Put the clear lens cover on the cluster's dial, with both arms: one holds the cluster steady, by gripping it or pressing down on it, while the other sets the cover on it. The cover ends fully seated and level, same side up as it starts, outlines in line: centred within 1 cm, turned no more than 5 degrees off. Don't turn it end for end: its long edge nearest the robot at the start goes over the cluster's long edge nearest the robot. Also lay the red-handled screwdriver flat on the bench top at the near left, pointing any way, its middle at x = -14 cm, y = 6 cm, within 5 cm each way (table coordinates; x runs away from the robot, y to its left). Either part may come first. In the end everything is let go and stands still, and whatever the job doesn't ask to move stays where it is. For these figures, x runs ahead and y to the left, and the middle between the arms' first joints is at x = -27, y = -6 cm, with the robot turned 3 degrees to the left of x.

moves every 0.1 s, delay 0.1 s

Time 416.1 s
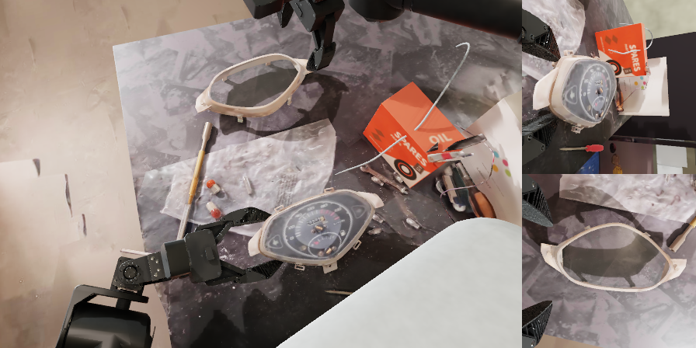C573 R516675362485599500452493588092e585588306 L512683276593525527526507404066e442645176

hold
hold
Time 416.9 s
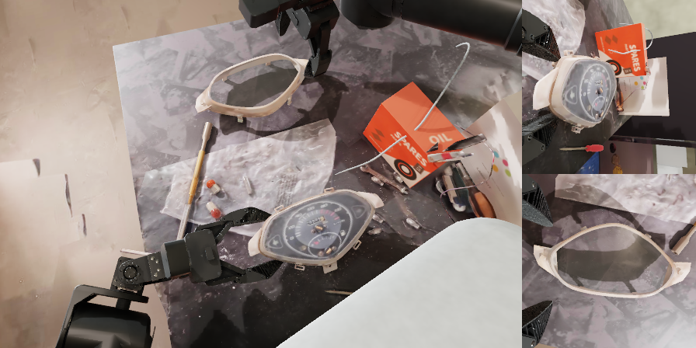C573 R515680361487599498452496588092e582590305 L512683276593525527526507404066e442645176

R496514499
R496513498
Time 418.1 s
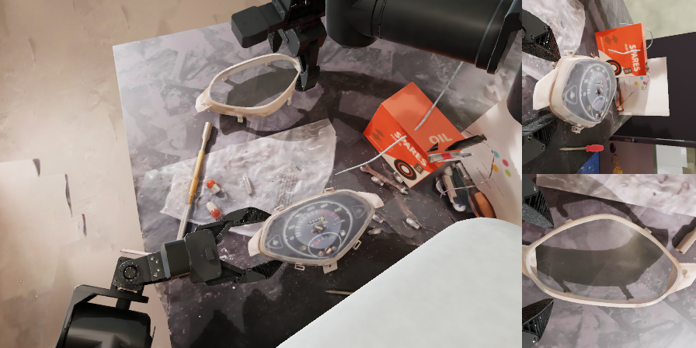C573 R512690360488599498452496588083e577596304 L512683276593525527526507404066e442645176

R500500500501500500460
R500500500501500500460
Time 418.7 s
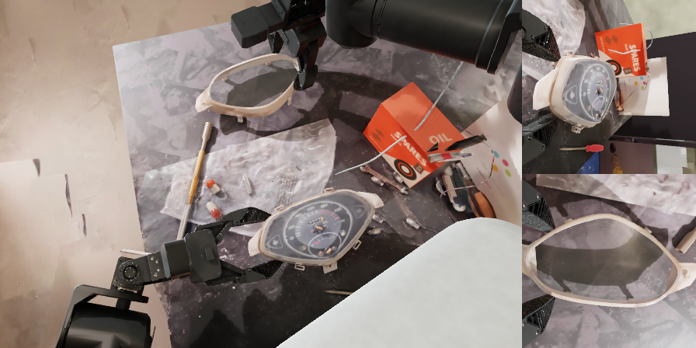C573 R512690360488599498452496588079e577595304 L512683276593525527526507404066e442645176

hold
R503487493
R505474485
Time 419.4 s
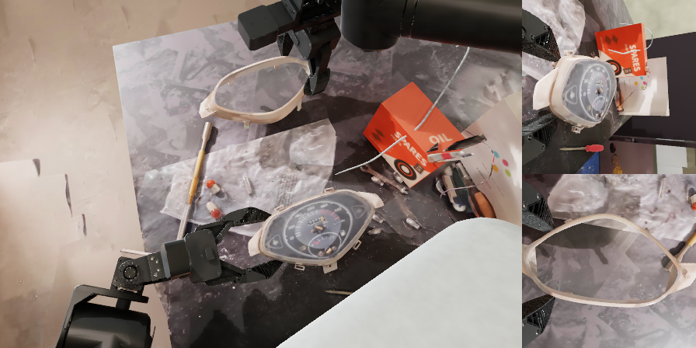C573 R517678350488599498453496588079e590588305 L512683276593525527526507404066e442645176

R510470465
R508477468501499502490
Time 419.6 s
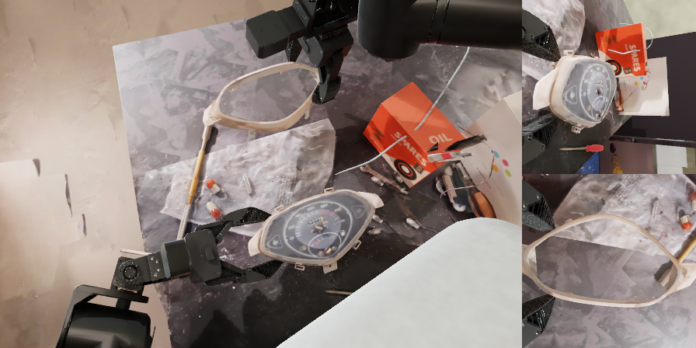C573 R520672343488599498453496588079e597585305 L512683276593525527526507404066e442645176

R508481471e525498494
R509484470501499502490e524500493
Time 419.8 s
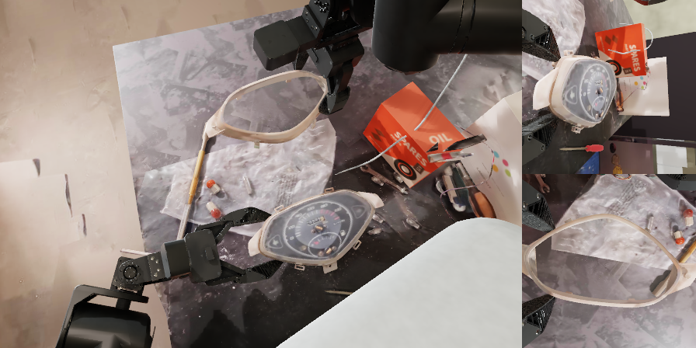C573 R522668337487599499453495588079e602583304 L512683276593525527526507404066e442645176

R509489467
R510492466501499502490
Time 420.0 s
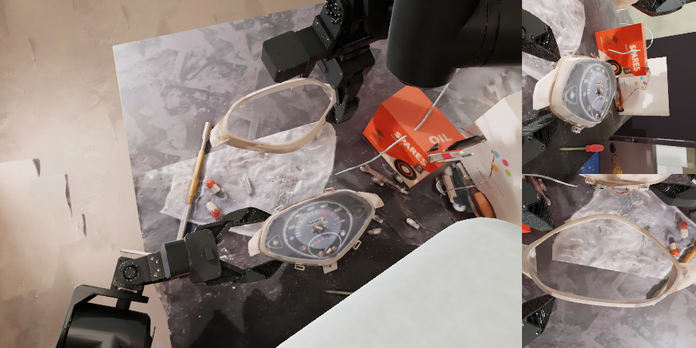C573 R524665331486599499453494588079e606583302 L512683276593525527526507404066e442645176

R510494467
R511496466
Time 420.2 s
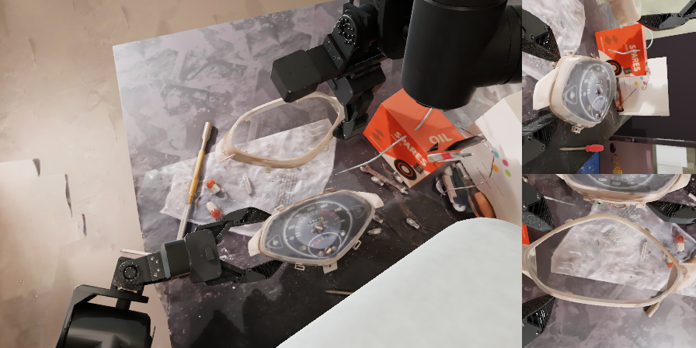C573 R527664324486599500453493588079e610583301 L512683276593525527526507404066e442645176

R511497466501500502490
R510497466
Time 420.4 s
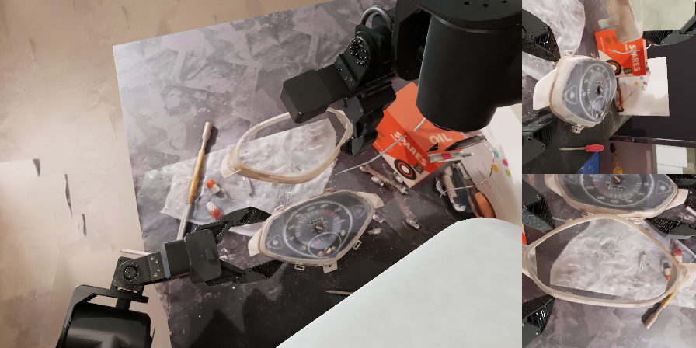C573 R529664317485599501453492588079e614584299 L512683276593525527526507404066e442645176

R511498465
R510498467
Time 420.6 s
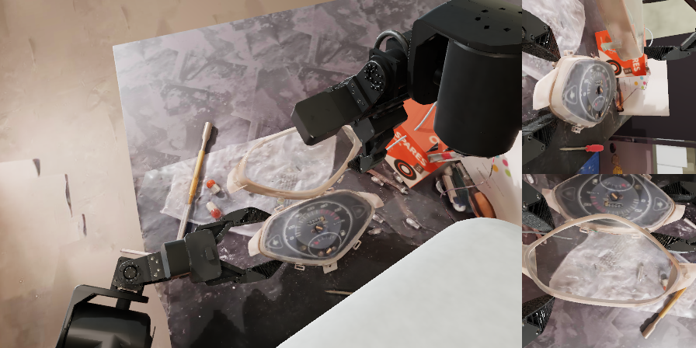C573 R532664310484599501454492588079e617585298 L512683276593525527526507404066e442645176

R510500467501499502490
R509501469
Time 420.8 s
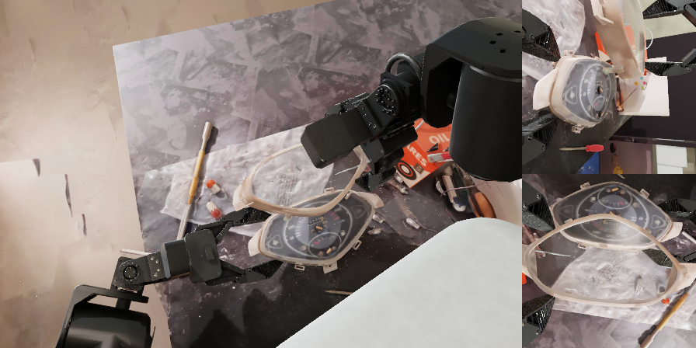C573 R534664304484599502453491588079e619586296 L512683276593525527526507404066e442645176

R509502471
R504500483
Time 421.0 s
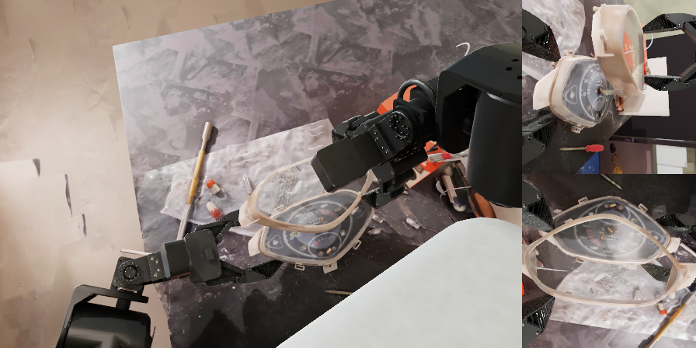C573 R537665297483599502453490588079e621588295 L512683276593525527526507404066e442645176

R503500487
R503501489
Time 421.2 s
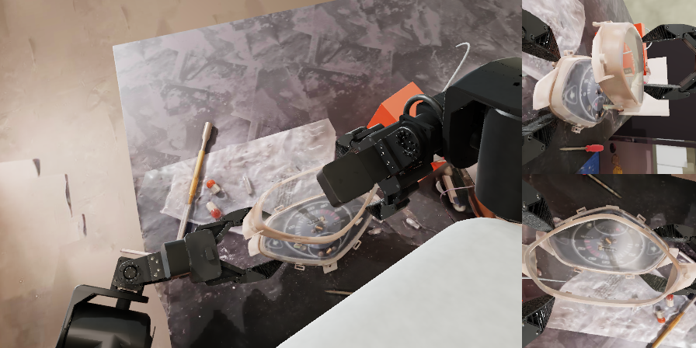C573 R538665294483599502453490588079e621590294 L512683276593525527526507404066e442645176

R504501487
R503501490500500501490
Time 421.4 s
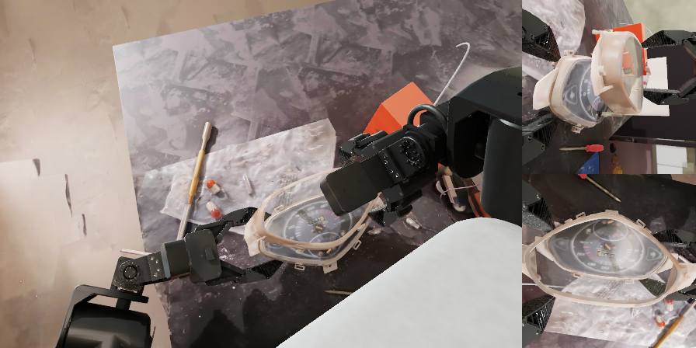C573 R539665291483599502453490588079e622591294 L512683276593525527526507404066e442645176

R502500492e503496499
R502500493e502494500
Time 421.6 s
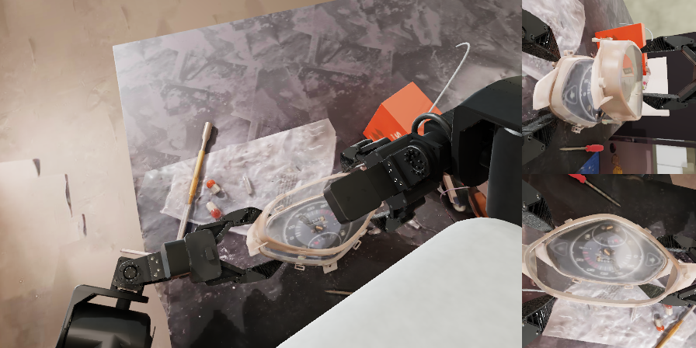C573 R540666289483598501453490588079e622591294 L512683276593525527526507404066e442645176

R500498497
R501499496
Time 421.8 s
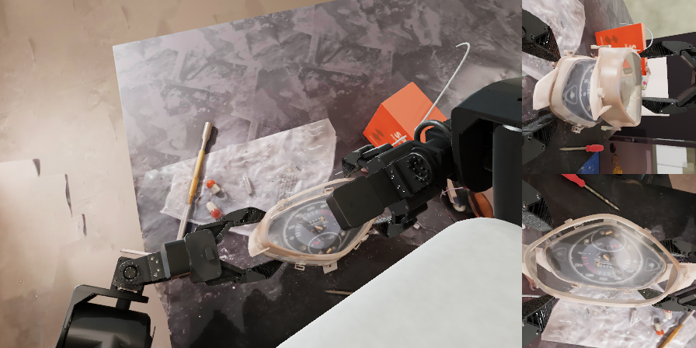C573 R540666288483598502453490588079e622591294 L512683276593525527526507404066e442645176

R501500494501500501490
R500500496
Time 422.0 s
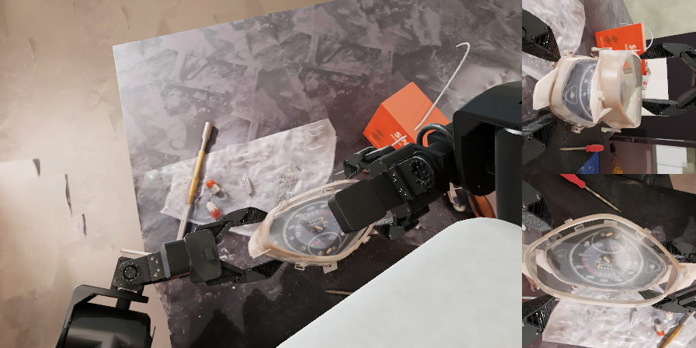C573 R541666287483598502453490588079e622591293 L512683276593525527526507404066e442645176

R499499498e501494500
R499498501e501492501
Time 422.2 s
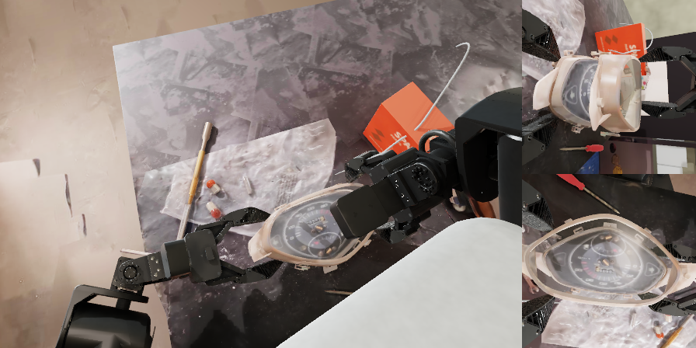C573 R541667285482598502453490588079e622592293 L512683276593525527526507404066e442645176

R499498504
R499499503
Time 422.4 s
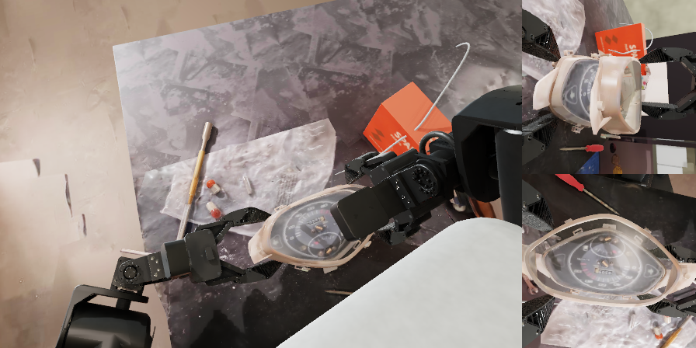C573 R541666285482598502453490588079e622590294 L512683276593525527526507404066e442645176

R498499503
hold
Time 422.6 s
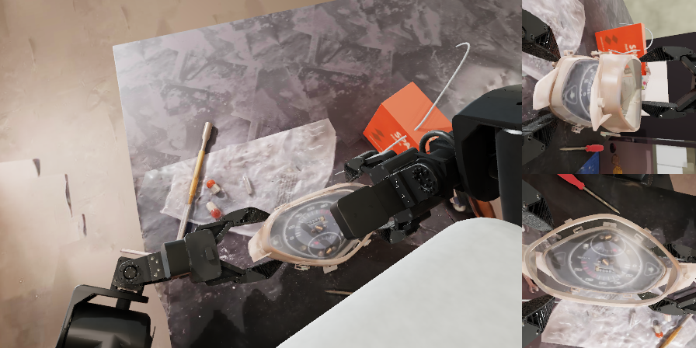C573 R541666286482598503453489588079e622590294 L512683276593525527526507404066e442645176

hold
hold
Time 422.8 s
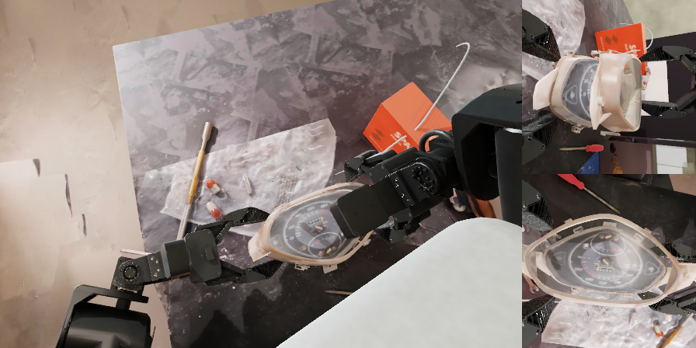C573 R541666286482598502453489588079e622590294 L512683276593525527526507404066e442645176

hold
R499508501
R498516502500501499490
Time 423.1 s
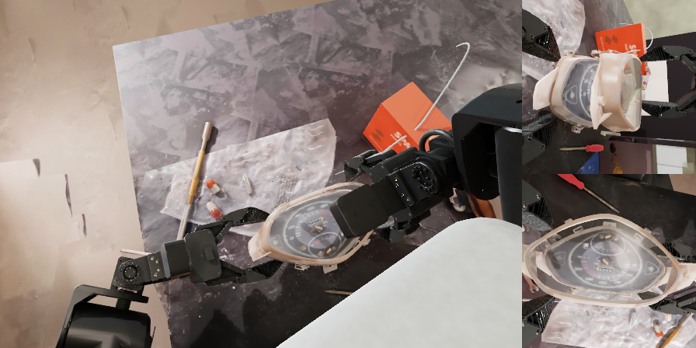C573 R540667286482598503453489588079e622590294 L512683276593525527526507404066e442645176

R500514500
R500513499e497496503
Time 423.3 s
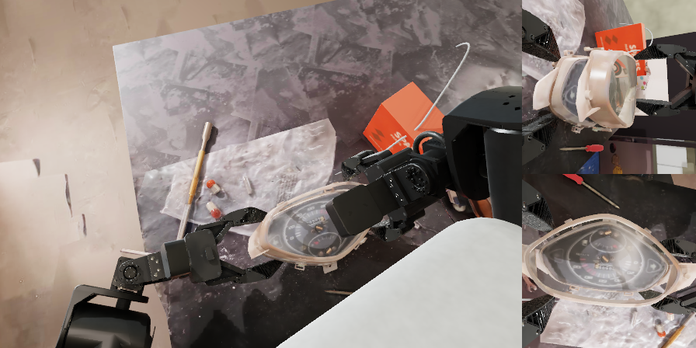C573 R540669287482598503454489588079e622591294 L512683276593525527526507404066e442645176

R500513500e499492502
R502512501
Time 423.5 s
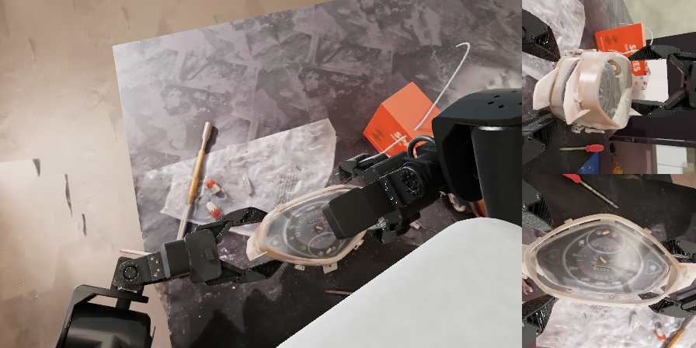C573 R539672287482598503454489588079e621591294 L512683276593525527526507404066e442645176

R501509500
R501506500
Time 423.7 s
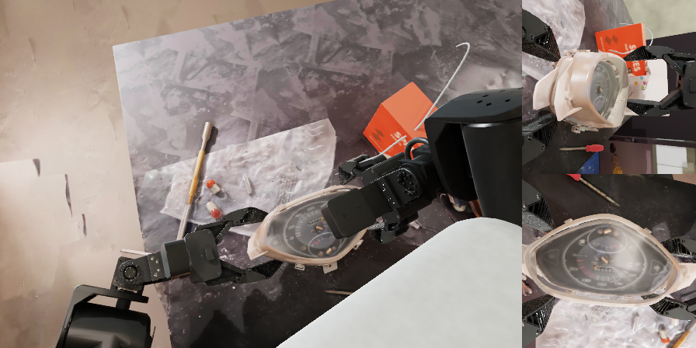C573 R540674287483598503454489588079e621590295 L512683276593525527526507404066e442645176

R501506500
R500508500e498492502
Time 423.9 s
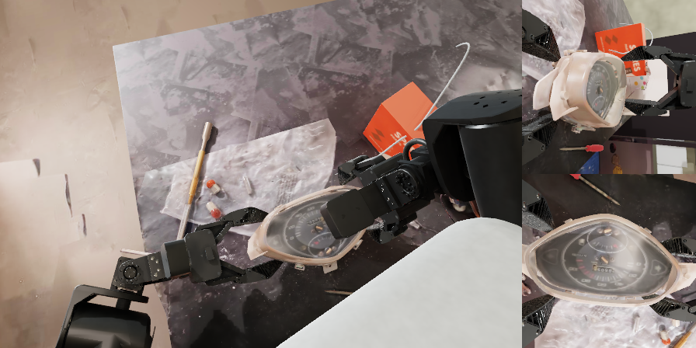C573 R540675287483598503454489588079e621590295 L512683276593525527526507404066e442645176

R501509500e498490503
R502507502
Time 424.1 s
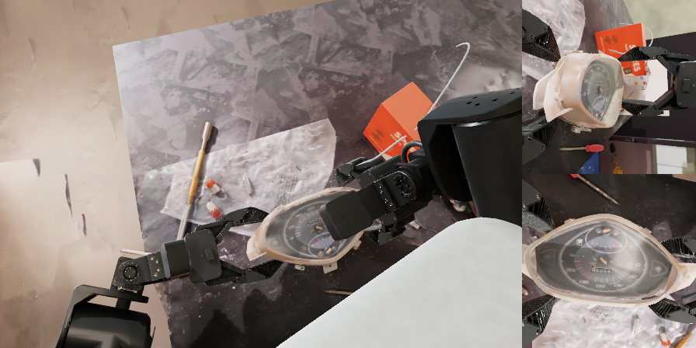C573 R539677287482598503454489588079e620589295 L512683276593525527526507404066e442645176

R501504501
hold
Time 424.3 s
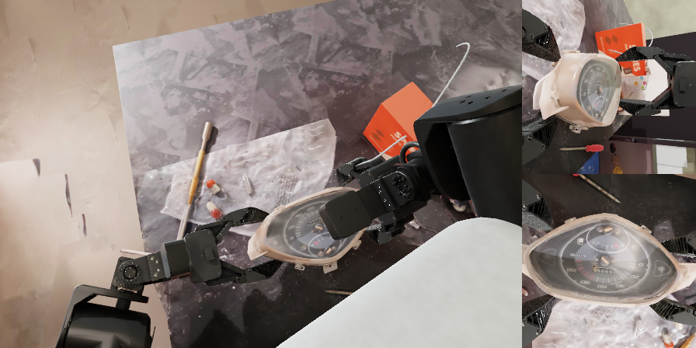C573 R540678287483598503454490588079e620588295 L512683276593525527526507404066e442645176

hold
hold
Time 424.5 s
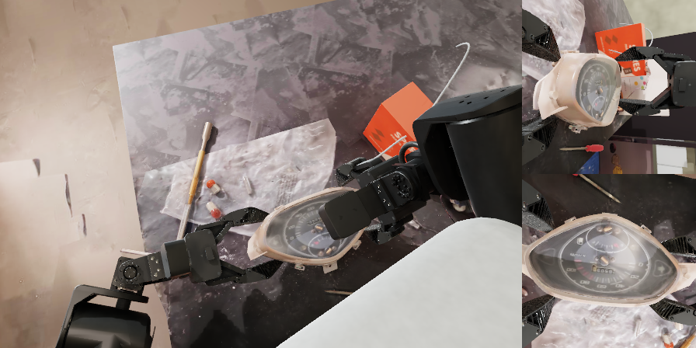C573 R540678287483598503454490588079e620588296 L512683276593525527526507404066e442645176

hold
R501500500500500500514
R501499500500500500514
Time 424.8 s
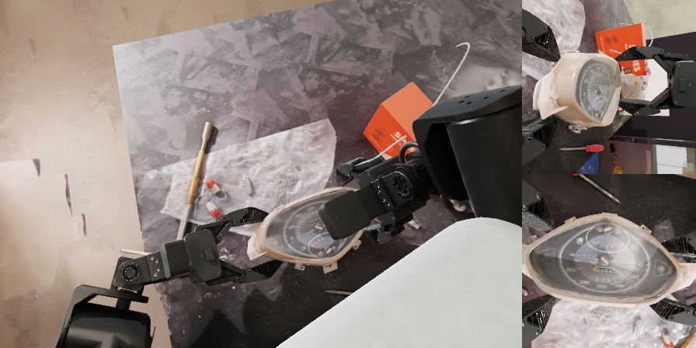C573 R540678287483598503454490588079e620588296 L512683276593525527526507404066e442645176

R505485500500500500513 L499499500500500500527
R509471500500500500507 L499499500500500500527
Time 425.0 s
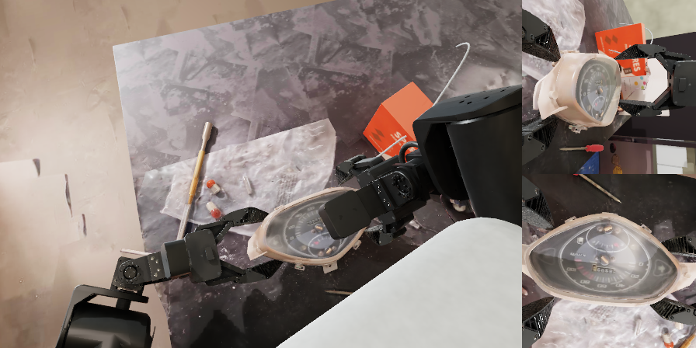C573 R540677287483599502454490588087e620587295 L512683276593525527526507404067e442645176

R510472495500503500489e510479496 L485496496500500500523
R512480488498506500488e506486497 L471493492500500500510
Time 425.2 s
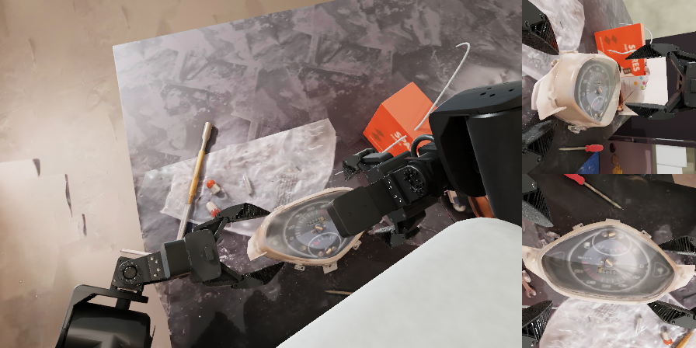C573 R542672286483599502455491589091e622584294 L511683276593524526526507404086e442645175

R512484486498507500489 L464493491
R512491481498509500477 L464492495500498500500
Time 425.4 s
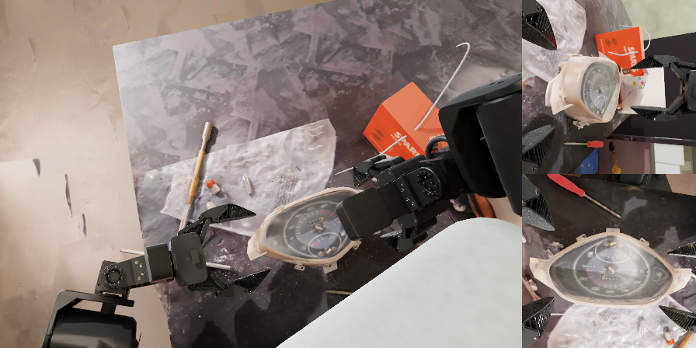C573 R545668283484599501459492591082e623582294 L505681274593524526526507404093e439643174

R512498474496511500481 L463490498
R513501472495512499485e507491496 L462490499500497501500
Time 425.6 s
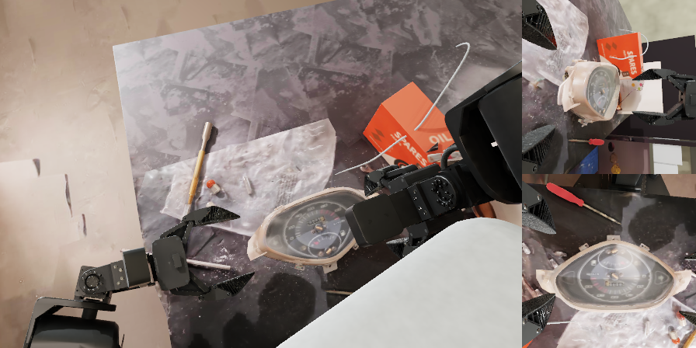C573 R548667279484599501465494594072e624583293 L498679273593523527527506404093e436641172

R509500484497507499494e506484497 L476495500
R512505487497506498490 L478494503500497501500
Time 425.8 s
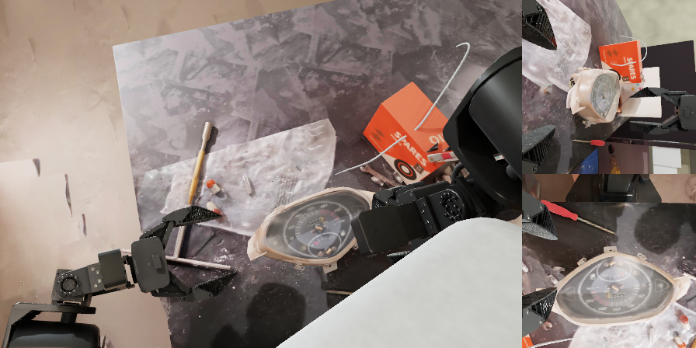C573 R549667274484599498472497596063e625582293 L491677273593524529529507404093e434639171

R512509481497509499491 L473489507500495500500
R516513473495510499493 L465488510500494501500
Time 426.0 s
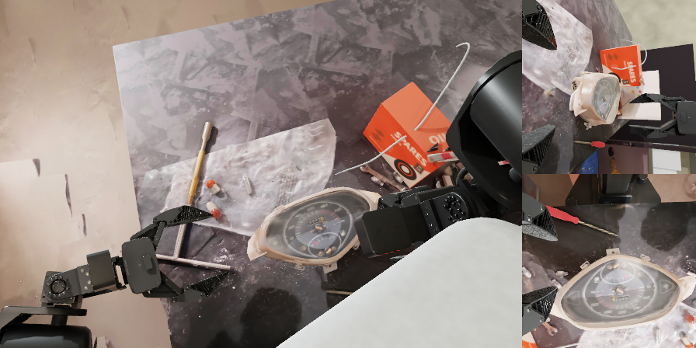C573 R551668272484599498477498597058e626581292 L487675274592524531531507405093e433638170

R512510479496507499500 L475492506500496501500
R511511479496507499494 L475492507500496500500
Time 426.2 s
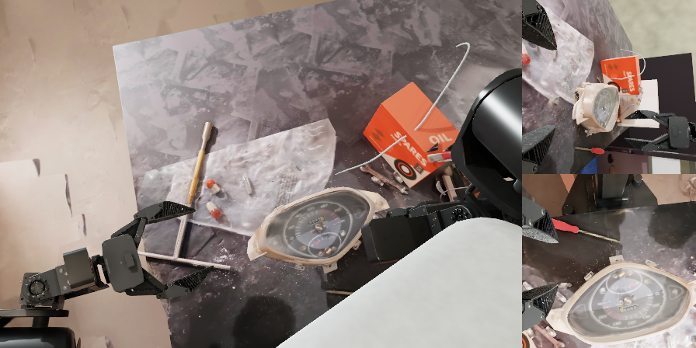C573 R554670267485599497484501599054e629582290 L481673275591524535534507406093e431636170

R511513478496508499494 L471490508500494500500
R514514474495508499495 L468490510500494501500
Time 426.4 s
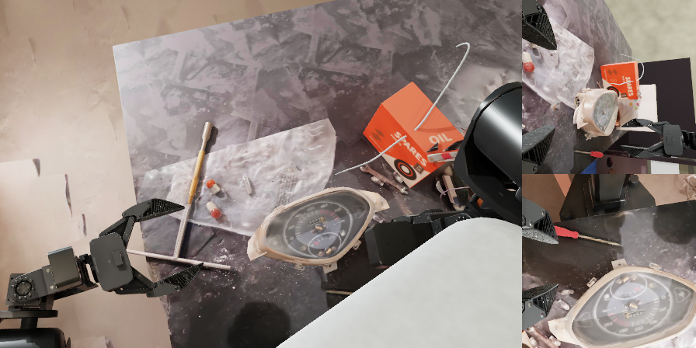C573 R555672264485599496489502599052e631583289 L477671277590524538537507407093e430635170

R511511479496506499500 L475492508500495501500
R510510482497506499495 L487496504
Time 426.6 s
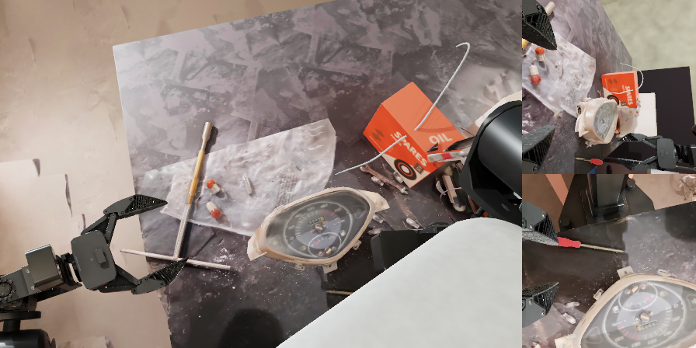C573 R558675260485599494495505600049e633585286 L471669279588524541541507409093e429634169

R508509484497506499495 L495499501
R508508484497505499500
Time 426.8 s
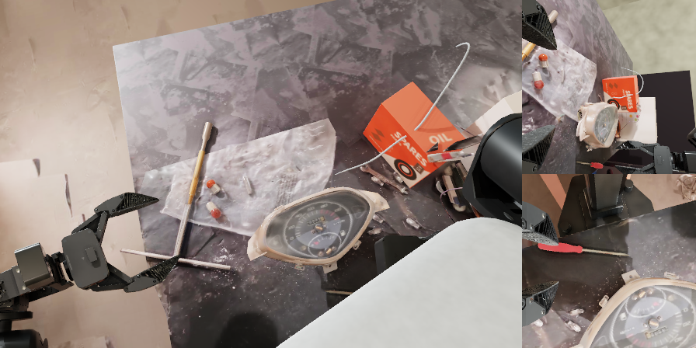C573 R559677257485599494499506600047e635586285 L469668279587524543542507410093e429634169

R506506488498503500500
R505504489498502500500
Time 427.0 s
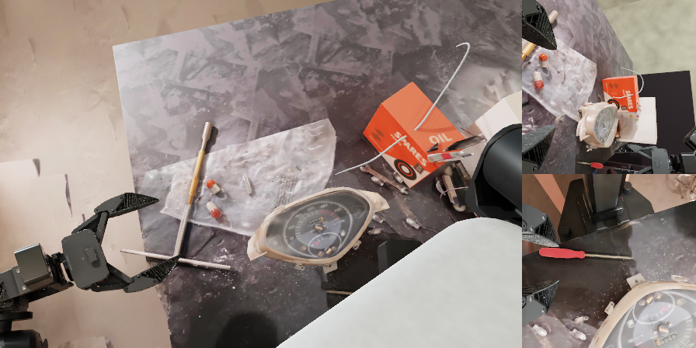C573 R561679255486599493502508600044e636587283 L469668279587524543542507410093e429634169

R504503490498503500500
R503504491498503500500
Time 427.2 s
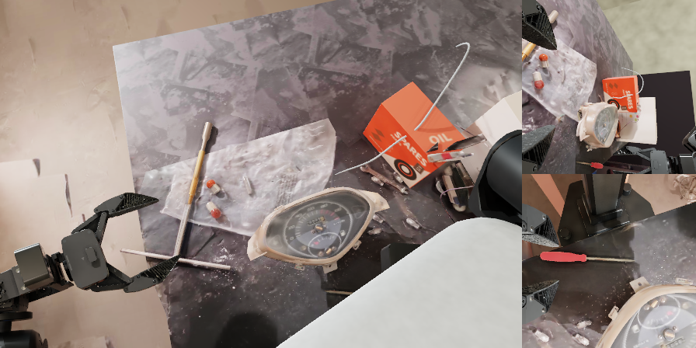C573 R561679254485599492504509600044e637588282 L469668279587524543542507410093e429634169

R504504492
R504504492498502500500
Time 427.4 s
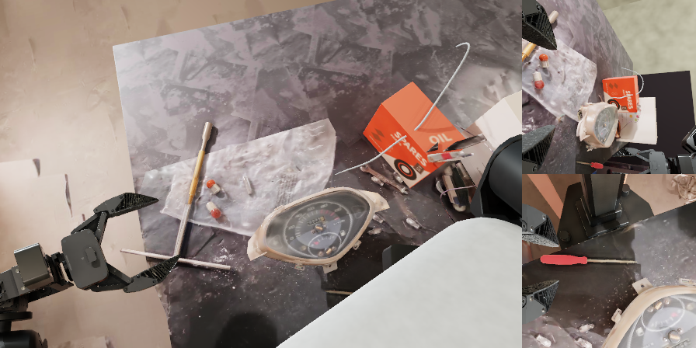C573 R562680253485599492506509599044e638588281 L469668279587524543542507410093e429634169

R503502493
R501500495
